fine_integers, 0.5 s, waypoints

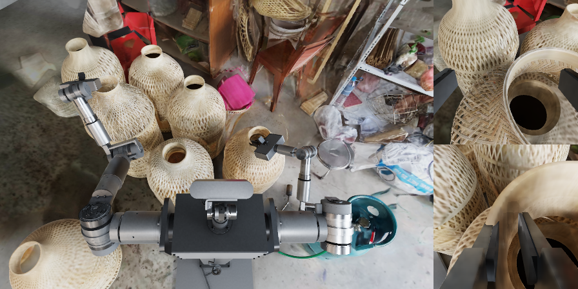R 500 -202 614, 52 62 -58, 76 -65 -1, 13. L 725 650 841, 81 14 -57, 18 -98 1, 79. Camera -142 29 1736, 49 -2 -87, -1 -100 2
50012,-20180,61419,-22651,-10387,-11582,1297,72540,64961,84087,-27016,-2497,-14234,7894

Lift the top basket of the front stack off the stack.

50779,-20182,63169,-22508,-10708,-11744,0,72545,64959,84130,-27014,-2498,-14236,7972
